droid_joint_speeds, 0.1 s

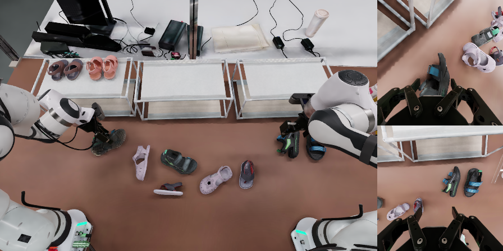R joints 24 -26 -8 -149 -3 122 18, 366 -413 241, 0 0 -100, 3 -100 0, 85. L joints -20 15 17 -142 -50 136 91, 419 433 43, -12 -47 -88, -75 -54 39, 85. Camera 6 6 1012, 46 2 -89, 3 -100 0

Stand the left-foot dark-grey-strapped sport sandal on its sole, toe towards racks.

[0.00, 0.00, 0.00, 0.00, 0.00, 0.00, 0.00, 0.00, 0.00, 0.00, 0.00, 0.01, 0.01, -0.02, -0.01, 0.00]
